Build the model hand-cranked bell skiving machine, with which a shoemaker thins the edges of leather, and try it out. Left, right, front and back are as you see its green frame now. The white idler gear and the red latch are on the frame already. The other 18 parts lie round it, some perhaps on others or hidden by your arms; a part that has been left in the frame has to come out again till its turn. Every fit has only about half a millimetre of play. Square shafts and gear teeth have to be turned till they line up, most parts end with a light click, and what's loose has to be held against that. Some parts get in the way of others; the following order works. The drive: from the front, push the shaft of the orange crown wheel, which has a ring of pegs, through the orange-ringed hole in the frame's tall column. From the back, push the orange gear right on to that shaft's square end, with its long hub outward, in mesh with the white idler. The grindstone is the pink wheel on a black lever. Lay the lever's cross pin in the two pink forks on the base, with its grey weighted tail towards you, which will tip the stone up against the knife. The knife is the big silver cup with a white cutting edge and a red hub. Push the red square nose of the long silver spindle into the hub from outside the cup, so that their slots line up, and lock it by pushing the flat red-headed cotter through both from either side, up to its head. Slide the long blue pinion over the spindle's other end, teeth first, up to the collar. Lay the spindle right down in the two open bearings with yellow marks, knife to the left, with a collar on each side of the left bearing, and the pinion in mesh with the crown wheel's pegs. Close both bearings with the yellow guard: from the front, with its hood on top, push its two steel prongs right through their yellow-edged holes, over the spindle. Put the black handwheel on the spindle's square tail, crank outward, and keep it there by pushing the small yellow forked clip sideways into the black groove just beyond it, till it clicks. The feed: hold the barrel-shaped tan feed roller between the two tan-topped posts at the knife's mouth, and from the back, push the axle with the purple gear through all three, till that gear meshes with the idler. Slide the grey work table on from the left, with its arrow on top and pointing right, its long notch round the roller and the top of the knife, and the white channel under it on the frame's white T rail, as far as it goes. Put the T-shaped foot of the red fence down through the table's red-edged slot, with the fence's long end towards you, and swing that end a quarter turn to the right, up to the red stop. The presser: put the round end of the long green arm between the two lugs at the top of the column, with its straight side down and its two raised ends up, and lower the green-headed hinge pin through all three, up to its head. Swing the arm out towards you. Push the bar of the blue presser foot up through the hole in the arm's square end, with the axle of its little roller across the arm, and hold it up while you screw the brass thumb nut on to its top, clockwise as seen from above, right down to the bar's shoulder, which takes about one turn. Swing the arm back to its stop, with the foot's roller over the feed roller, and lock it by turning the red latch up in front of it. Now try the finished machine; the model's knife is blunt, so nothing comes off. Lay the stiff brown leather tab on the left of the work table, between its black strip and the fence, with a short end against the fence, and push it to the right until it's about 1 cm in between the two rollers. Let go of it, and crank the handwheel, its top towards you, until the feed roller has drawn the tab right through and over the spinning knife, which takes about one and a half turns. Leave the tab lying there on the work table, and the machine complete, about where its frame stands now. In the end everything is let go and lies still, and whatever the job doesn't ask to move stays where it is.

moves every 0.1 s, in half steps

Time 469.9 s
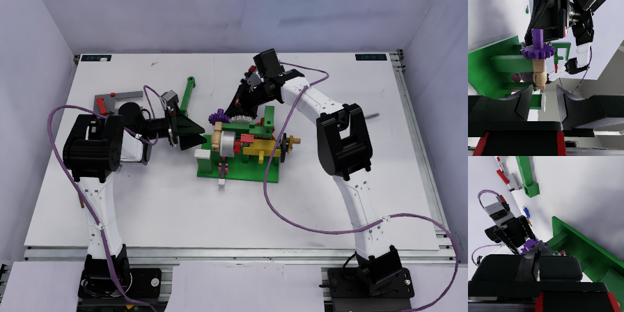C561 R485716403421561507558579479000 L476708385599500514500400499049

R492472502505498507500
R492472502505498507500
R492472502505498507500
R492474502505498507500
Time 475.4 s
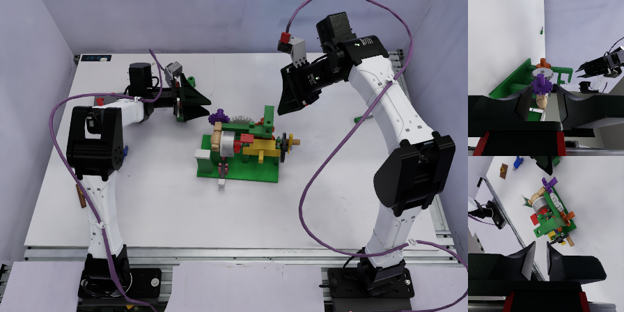C561 R523677381429569515555541573023 L479707408597517517517402498049

R485490482555470480500
R483490481555470483500
R485494482555472483500
R485494482555472483500
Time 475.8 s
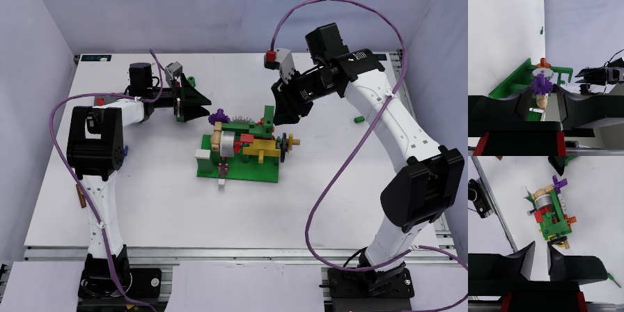C561 R520678375431571516543521588024 L479707408597517517517402498049

R485492487555472483506
R484490488556472486506
R485494489556472486507
R488496489556472486500
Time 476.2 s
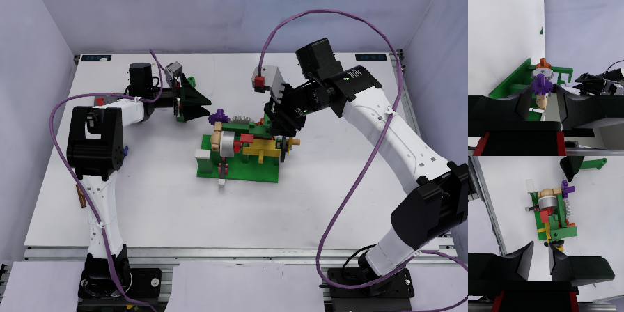C561 R517679369433572519527500596031 L479707408597517517517402498049

R486494492556472486500
R485494494555474487500
R484496496557474488500
R485498494556474490500
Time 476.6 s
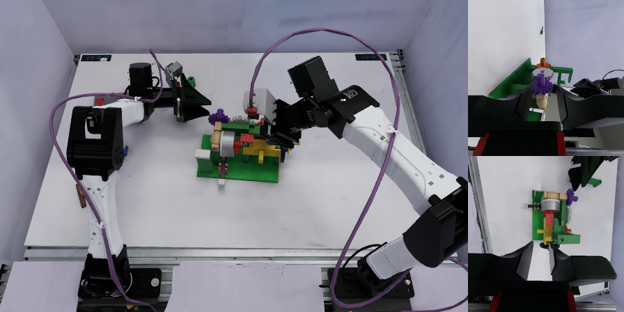C561 R514681364434571522509479597032 L479707408597517517517402498049

R484498496556474490506
R483496497558474491506
R482498499558476491506
R482500499558476491500
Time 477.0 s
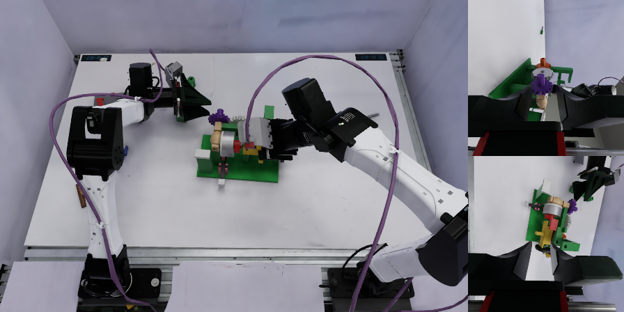C561 R512683359433570525490459591038 L479707408597517517517402498049

R480500503557476493500
R479500504558476494500
R478504506558476496500
R476508505559478497500
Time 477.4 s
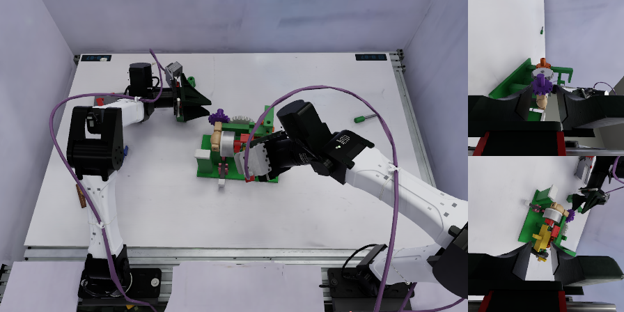C561 R509688355432568528473442577039 L479707408597517517517402498049

R473510508559478497500
R470512508561478498500
R467516509560478499500
R466518511562480500500
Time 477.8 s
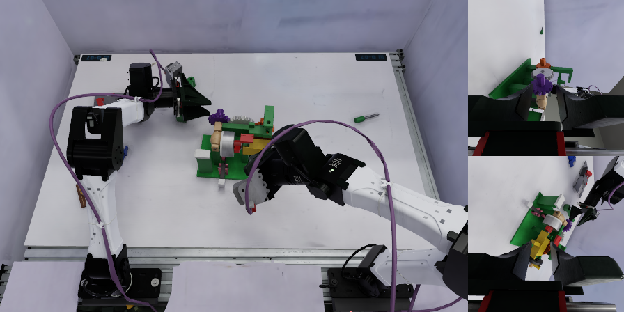C561 R506695351431566530458430558039 L479707408597517517517402498049

R467520509561480502500
R467516509559482505500
R473502515551488508500
R478494515545492509500
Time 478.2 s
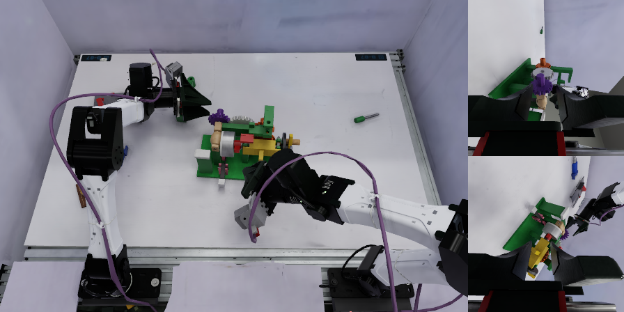C561 R502703348428562533449422536039 L479707408597517517517402498049

R482490515541496509500
R485498510535498508500
R491504509528500507500
R492502509524500507500
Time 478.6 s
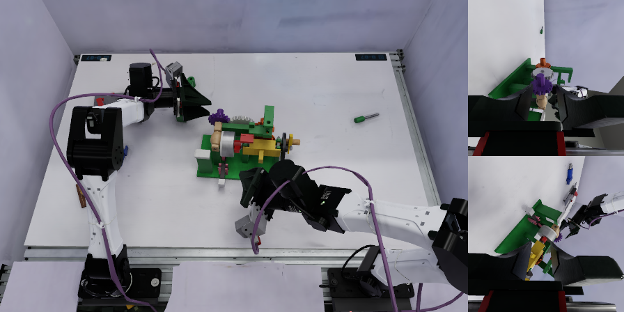C561 R500705347426557536448418522039 L479707408597517517517402498049

R495496513519504506500
R496496511519504506500
R496498507518504505500
R498506503518502505500
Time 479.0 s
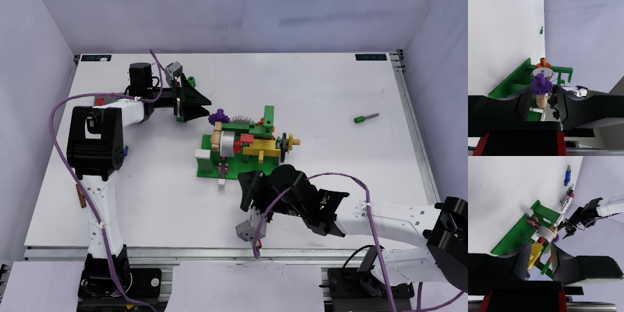C561 R500706347425554537447416515039 L479707408597517517517402498049

R500504504515504506500
R501496510512506507500
R500490512509508508500
R499486513508510507500
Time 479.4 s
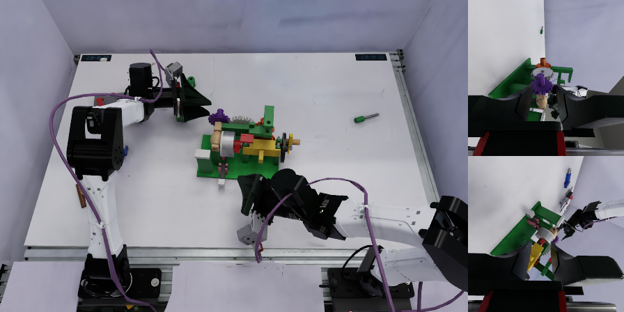C561 R499707346424553537447416511039 L479707408597517517517402498049

R502490513506510506500
R502492513506510506500
R503494511504508505500
R502496508502506505500
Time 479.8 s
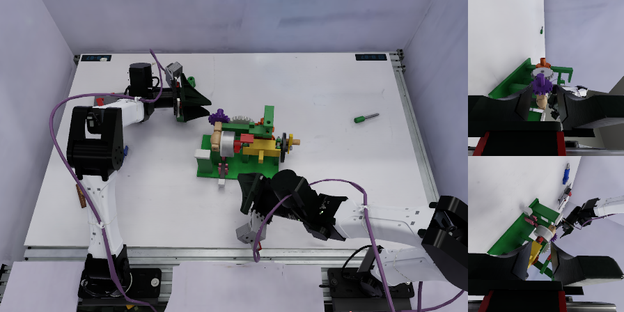C561 R500706347424551541448415510039 L479707408597517517517402498049

R501498503
hold
hold
hold
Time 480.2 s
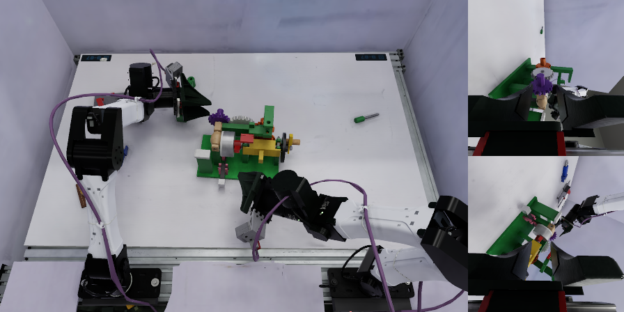C561 R500706348424550542450414510039 L479707408597517517517402498049

hold
hold
L510492506503498506500
L519486511506496510500
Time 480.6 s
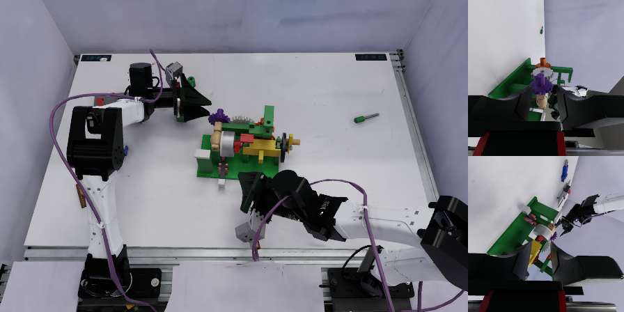C561 R500706348424550542450414511039 L479707407597517516517402499049

L519484511506496510500
L514480517508494511500
L504476521511494509500
L496474523511492509500
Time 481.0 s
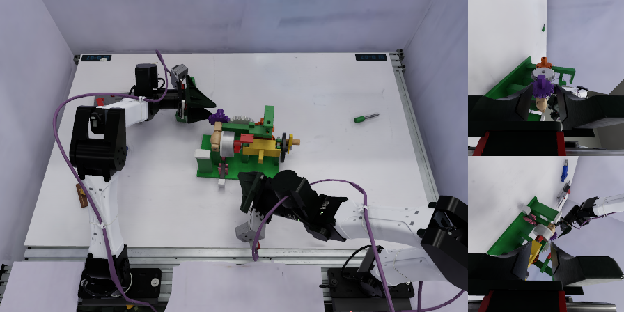C561 R500706348424550542450414511039 L482708406597520515520402501049

L496474523512494507500
L495474520512494507500
L497472521514494512500
L500478516514494517500
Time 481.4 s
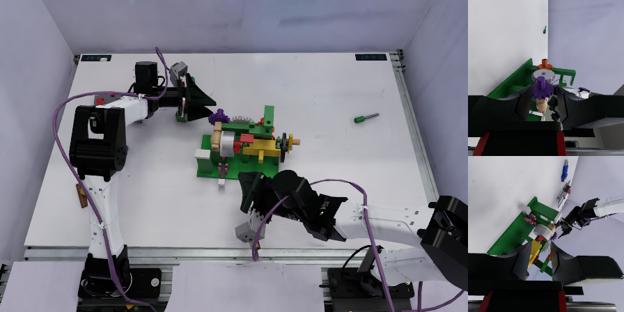C561 R500706348424550542450414511039 L482707408596522517523403499049

L502488508509496528500
L507498499506498538500
L510506494505500549500
L511514485502500554500
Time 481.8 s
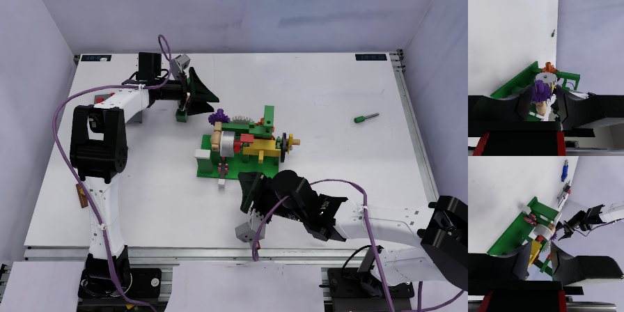C561 R500706348424550542450414511039 L484706410591536519537407494049

L506520481500500557500
L502524480499498559500
L501526482499498550500
L501524487498498540500
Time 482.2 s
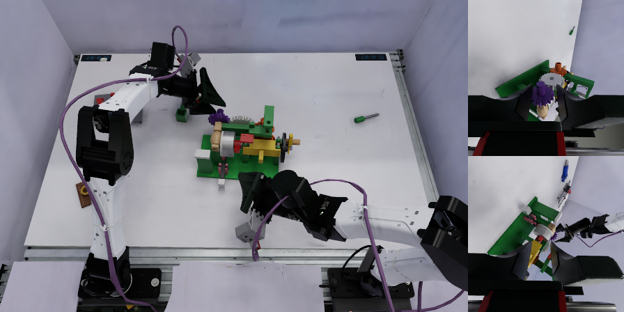C561 R500706348424550542450414511039 L487709408580557518558419493049

L500522488499498530500
L498516495501498519500
L501514498500498512500
L505514498501498507500
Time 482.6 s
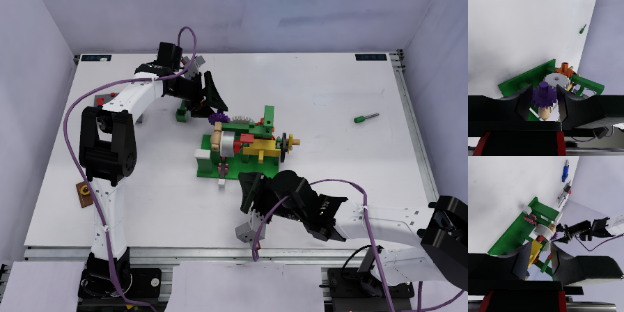C561 R500706348424550542450414511039 L487712407575564518565425494049

L507512499
L507510499
L504508500
L501508503
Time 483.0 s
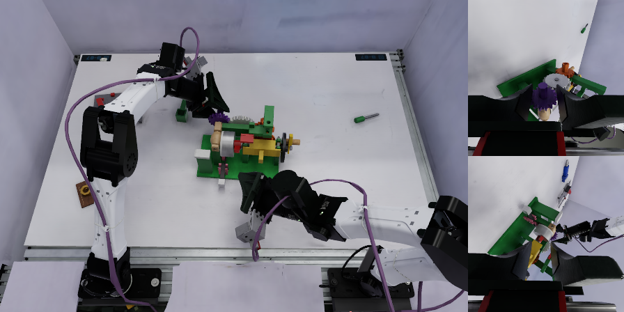C561 R500706348424550542450414511039 L488712406574564518566425493049

L499506502
L499506502
L499506502
L500506500498498499460
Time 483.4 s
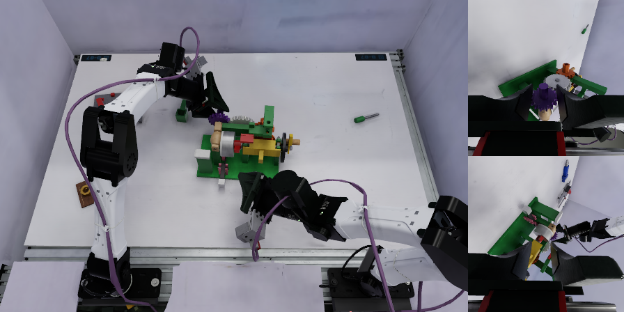C561 R500706348424550542450414511039 L488712407574565518567426493044

L501504498498498499460
L501506498498500499461
L499504497498500499483
L502504497498500499483
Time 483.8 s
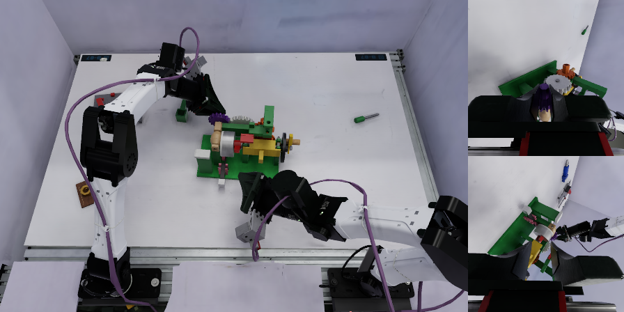C561 R500706348424550542450414511039 L488713407574565519567426493018

L502504497498500499483
L502502497
L501502498
L499504497
L500502496
L501502498
L502504497
L499502497
L501502498
L501502494
L502502492496502500490
L501502489
L502502485
L503504479493502501490
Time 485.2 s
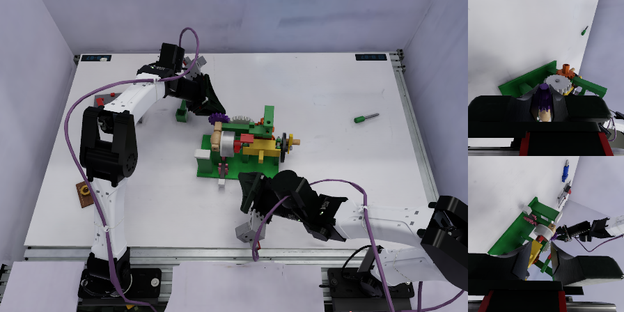C561 R500706348424550542450414511039 L488713407574564519567426493018

L503506474488504500490
L504506468487504499490
L504508463484506500490
L505510462482506499490
L506510457479506500490
L506510457479506500490
L506510457481506501490
L506508460482506499490
L506508460482506499490
L506508460482506499490
L506508460482506499490
L505508462482506499490
L506508460482506499490
L503506463482506499490
L502506464482504499490
L500502463483504497490
L499500465483504497490
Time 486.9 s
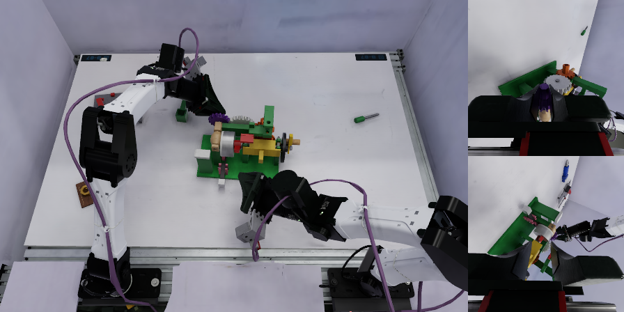C561 R500706348424550542450414511039 L488713407574564520566426493018

L499500465483504497490
L498498467483504497490
L498494467483504497490
L497492469483504497490
L497490469484504496490
L495488468484504496490
L494486469484504496490
L494484469484504496490
L494484469484504496490
L494484469484504496490
L494484469486504497490
L494484469486504497490
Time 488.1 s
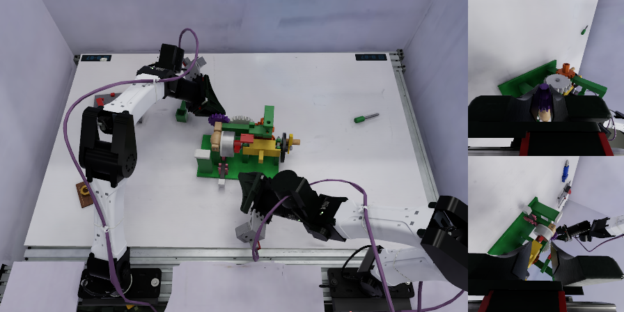C561 R500706348424550542450414511039 L488713406574564519566425494018

L495484472486502497490
L496484475486502497490
L497486477489502496490
L497486477489502496490
L497488480490502497490
L500490484492502498490
L502494488494502499490
L503496495498502499490
L502498497
L503500499500500500490
L503500499500500500523
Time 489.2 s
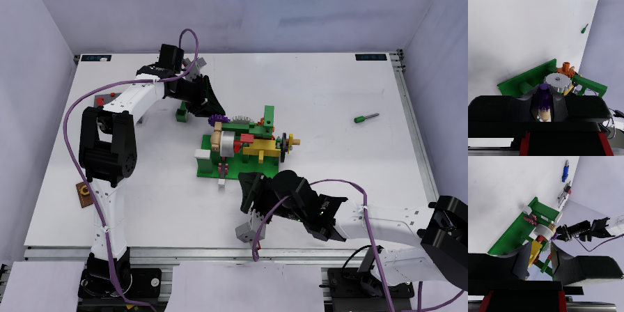C561 R500706348424550542450414511039 L488713406574564518566425494018

L503500499500500500523
L503500499500500500521
L503498511506500501500
L502498513509498500500
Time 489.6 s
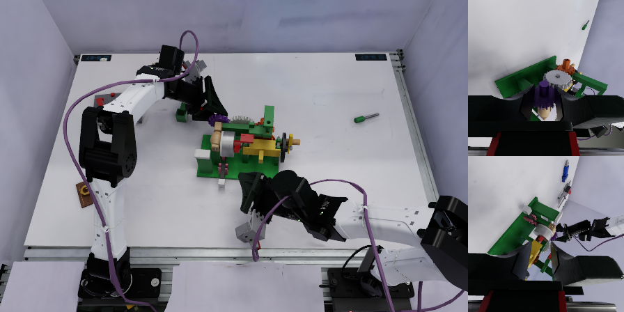C561 R500706348424550542450414511039 L488713403575565515566425496040

L502498513509498500500
L502498513506498501500
L502496513506500501500
L502496513506500501500
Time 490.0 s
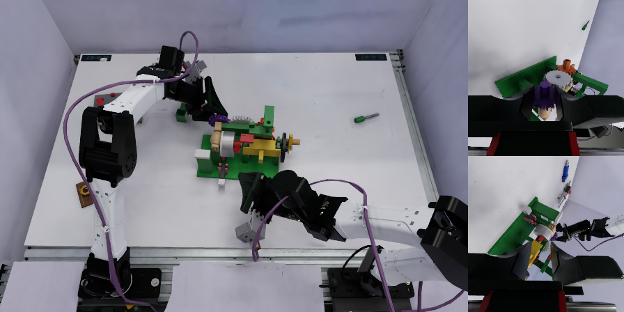C561 R500706348424550542450414511039 L488713403575564515566425496040

L497490514507498499500
L493484517509498500500
L490480517510498499500
L486474517510498499500
L487474518510498499500
L488474516510498499500
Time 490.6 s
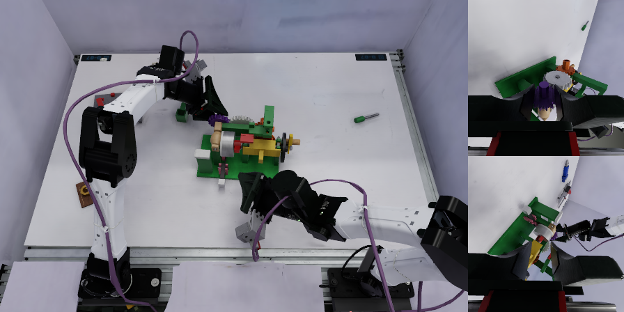C561 R500706347424550542450414511039 L488713404575564516565425495040

L492476514508500498500
L492478514508500498500
L487472515507500499500
L481468514507500499500
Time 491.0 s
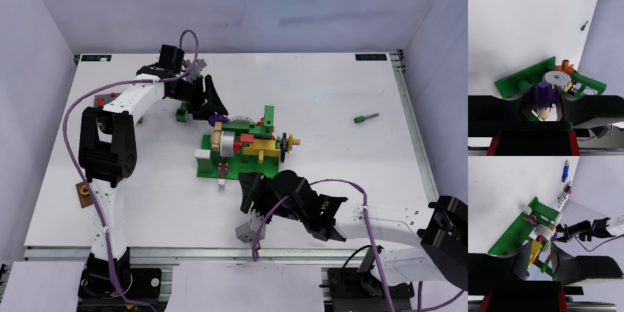C561 R500706347424550542450414511039 L488712404575564516565424494040

L464460514506500501500
L448460510504500505500
L432474515511506513500
L425488520521514521500
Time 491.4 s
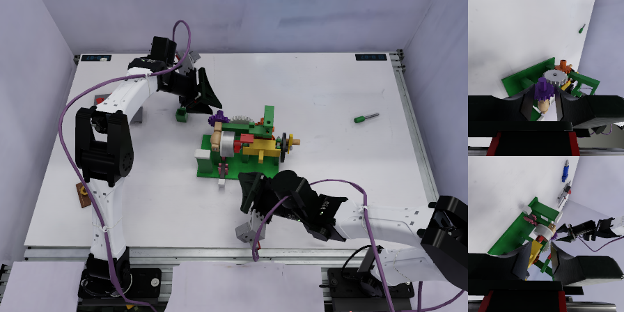C561 R500706347424550542450414511039 L483707407574564519566426491040

L420508519527522529500
L415530521528524536500
L409548520527528542500
L401562520523528545500
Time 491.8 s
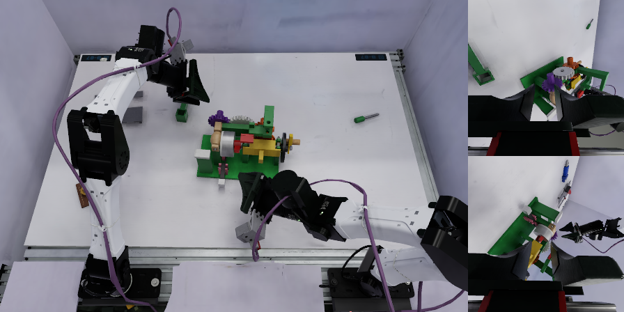C561 R500706347424550542450414511039 L474703411569569523572437471040

L398572518519530547500
L395580515517532548500
L394578509515534547500
L393574507515536547500
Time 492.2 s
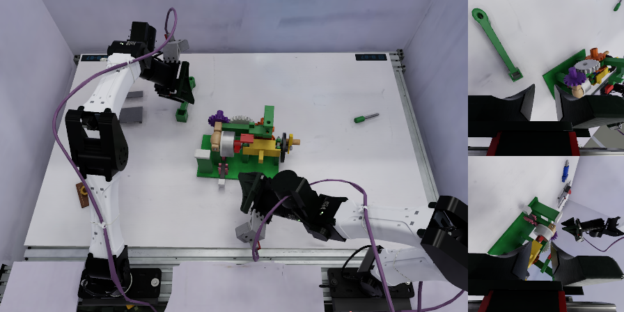C561 R500706347424550542450414511039 L462707414559577524576456453040

L391570506513538546500
L391568506510540547500
L392570504509542546500
L394572498504542546500
